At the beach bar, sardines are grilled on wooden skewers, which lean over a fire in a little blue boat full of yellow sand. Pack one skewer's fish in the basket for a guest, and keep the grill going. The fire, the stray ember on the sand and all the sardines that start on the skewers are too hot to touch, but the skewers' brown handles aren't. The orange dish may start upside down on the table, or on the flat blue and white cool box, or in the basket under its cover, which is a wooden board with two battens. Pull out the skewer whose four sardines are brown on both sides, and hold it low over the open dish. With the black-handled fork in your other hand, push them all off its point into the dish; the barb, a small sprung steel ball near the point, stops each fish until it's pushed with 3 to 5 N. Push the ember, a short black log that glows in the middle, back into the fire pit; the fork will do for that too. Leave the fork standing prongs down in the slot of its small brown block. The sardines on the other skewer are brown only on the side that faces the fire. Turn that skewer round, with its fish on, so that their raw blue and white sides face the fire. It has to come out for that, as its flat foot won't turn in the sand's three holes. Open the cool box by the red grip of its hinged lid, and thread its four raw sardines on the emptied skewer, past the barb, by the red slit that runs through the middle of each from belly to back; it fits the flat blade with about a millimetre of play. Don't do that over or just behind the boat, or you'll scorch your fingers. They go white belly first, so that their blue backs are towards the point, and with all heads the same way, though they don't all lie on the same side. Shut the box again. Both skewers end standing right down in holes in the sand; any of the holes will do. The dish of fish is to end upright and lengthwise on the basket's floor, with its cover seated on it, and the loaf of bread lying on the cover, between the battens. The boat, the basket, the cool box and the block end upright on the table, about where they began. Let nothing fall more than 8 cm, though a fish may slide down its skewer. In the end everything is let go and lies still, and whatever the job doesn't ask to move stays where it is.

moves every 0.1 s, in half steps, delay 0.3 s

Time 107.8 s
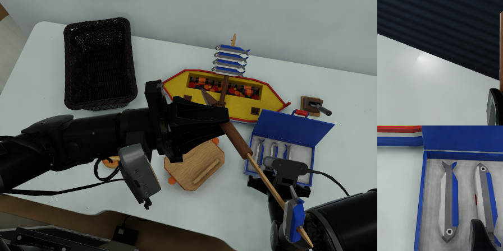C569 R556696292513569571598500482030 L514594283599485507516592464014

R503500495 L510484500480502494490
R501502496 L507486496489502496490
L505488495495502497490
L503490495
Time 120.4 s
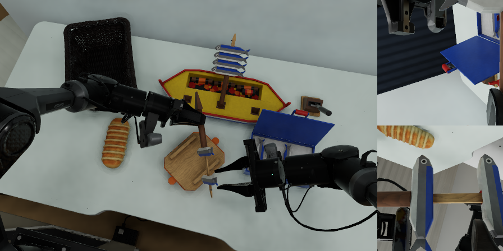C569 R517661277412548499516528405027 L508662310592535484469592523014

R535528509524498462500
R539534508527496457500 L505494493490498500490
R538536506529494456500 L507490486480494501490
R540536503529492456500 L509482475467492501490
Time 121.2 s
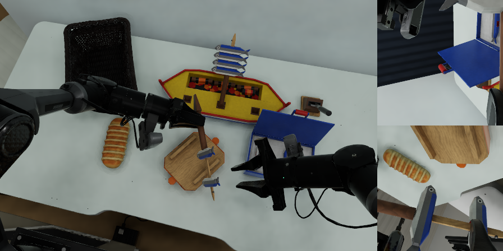C569 R527665279432572509531541414030 L508661307593534483466594507014

R545534510529486455500 L517466459455488500490
R547534510529484455500 L517466459455488500490
R548532512529484456500 L518468461455488500490
R550530513529484456500 L518468461457488500490
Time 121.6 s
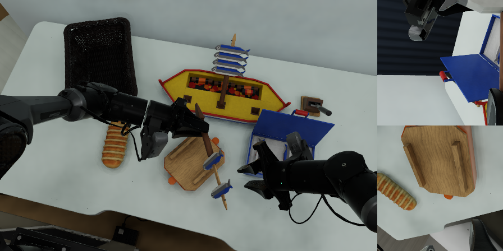C569 R532670280448584516545543422030 L510657301593531482466592481014

R551530515531482456500 L518468461457486500490
R551528515531480454500 L518468461455486500490
R551528515529480455500 L518470461455486500490
R551526517529478455500 L518470463455486500490
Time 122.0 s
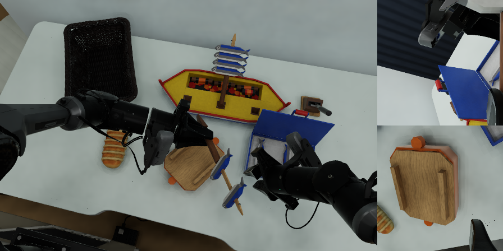C569 R537675281464590523560541432030 L512653295595527482468584456014

R552526519529478456500 L516472463457486501490
R552528519527476457500 L516472463457486501490
R551532517525474457500 L516472463457486501490
R551534517525474455500 L516472463455486502490
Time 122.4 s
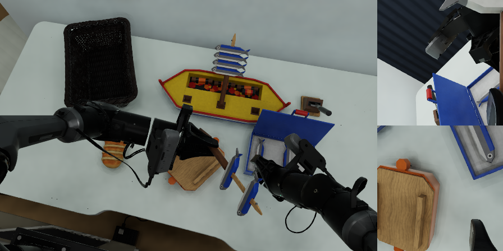C569 R544680282481593532575535444030 L515648288596523483472569434014

R553534519525472457500 L516472463455486502490
R553532519525472457500 L514472464455486502490
R554532521524470460500 L514472464457486501490
R556534522526470459500 L514470464457486500490
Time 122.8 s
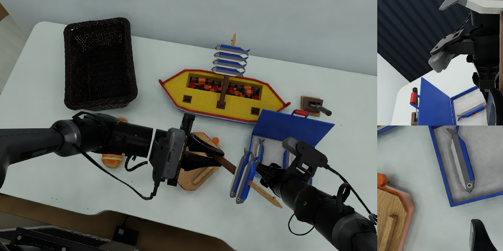C569 R552685284496591541587523457030 L517644282597520485477550417014

R558534522524472462500 L514472464459488501490
R541520519520478473500 L511478475471492500490
R537516518518480480500 L511480475471490500490
R533516517518482481500 L512480473469490501490
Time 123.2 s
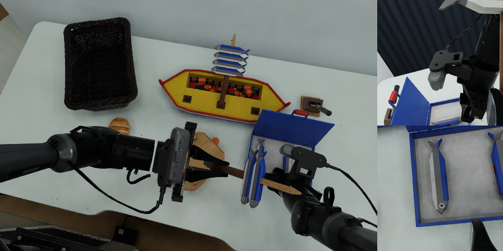C569 R560692286507587550596508473030 L519640276598518488483527405014

R527512512515484484500 L511482477473492500490
R514502509512488489500 L510482479475492499490
R508496506509492494500 L508482480478492501490
R503496503505494497500 L508482480480494501490
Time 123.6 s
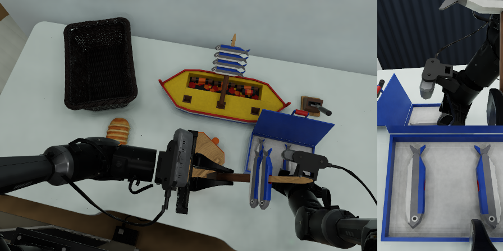C569 R565696288510582556598501481030 L520638272598516490488509401014

R502496502505496497500 L508484482482494500490
R502496502505496497500 L509484484484494500490
R502496502505496497500 L507486484484494500490
R502496502503496497500 L507484484484494500490
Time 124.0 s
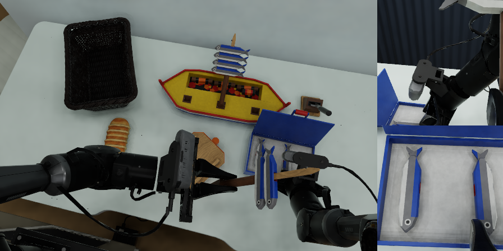C569 R566696288510581557598500482030 L521636269598516492492498400014

L505486487490496500490
L504490491
L503494493
L503494495
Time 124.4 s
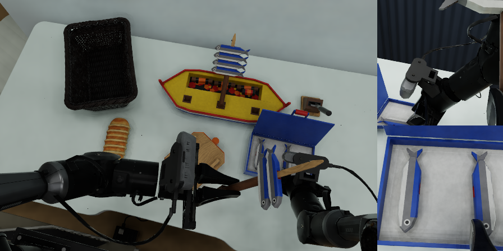C569 R566696288510580559599500483030 L522634267599515493495488401014

L503494495
L503494495
L502494498
L502494500
